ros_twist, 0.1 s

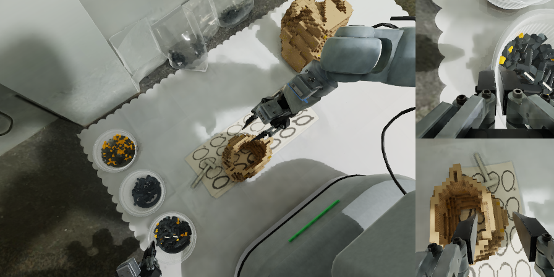R 301 -23 180, 6 59 -81, 100 -7 2, 39. L 218 393 56, 50 -33 -80, -14 -94 31, 4. Camera 244 164 790, 18 -13 -97, -60 -80 0

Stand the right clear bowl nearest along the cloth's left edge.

right_twist: {linear: {x: 0.003, y: 0.021, z: -0.016}, angular: {x: -0.01, y: 0.02, z: 0.11}}
right_gripper: {position: 0.038}
left_twist: {linear: {x: -0.002, y: 0.005, z: -0.031}, angular: {x: 0.00, y: 0.00, z: 0.00}}
left_gripper: {position: 0.000}
